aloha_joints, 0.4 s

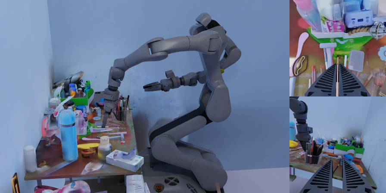R joints -142 -1 3 -131 -8 25 4, 320 -207 143, 98 11 -13, 14 -98 17, 29. L joints -24 23 124 -73 -155 27 44, 610 99 18, 26 0 -97, -1 -100 0, 4. Camera 556 1842 838, -10 -93 -34, -99 11 0
[-0.413, 0.404, 2.170, -1.281, -2.707, 0.474, 0.764, 0.03, -2.485, -0.021, 0.057, -2.285, -0.142, 0.432, 0.067, 0.24]

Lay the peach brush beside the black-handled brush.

[-0.492, 0.440, 2.150, -1.340, -2.758, 0.507, 0.820, 0.00, -2.485, -0.021, 0.057, -2.285, -0.142, 0.432, 0.067, 0.25]
